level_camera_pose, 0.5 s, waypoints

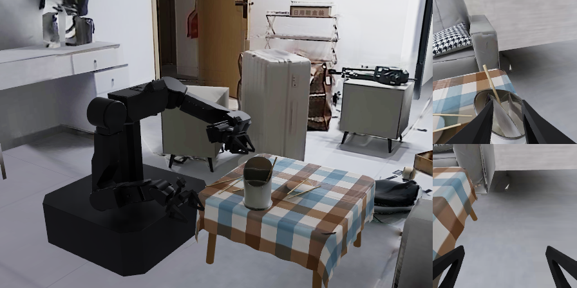R -84 805 1453, 78 36 -51, -55 3 -83, 99. L 130 628 1646, 63 21 -74, -76 2 -65, 33. Base. Camera 845, 0 34 94, 100 0 0
R479701613578536449445503417099 L533657661563521426424502435033 B500500500

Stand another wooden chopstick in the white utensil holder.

L518662672534550420406527477034
